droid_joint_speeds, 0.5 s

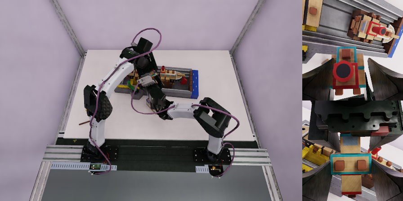R joints 56 107 58 51 43 -23, 379 29 194, 98 22 3, 19 -91 37, 63. L joints -31 116 117 -56 -3 -47, 423 33 198, 53 -23 -82, 18 -91 38, 61. Camera -168 6 935, 48 2 -88, 2 -100 -2

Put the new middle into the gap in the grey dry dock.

[0.00, 0.00, 0.00, 0.00, 0.00, 0.00, 0.75, 0.01, 0.00, 0.00, 0.01, 0.00, -0.01, 0.34]
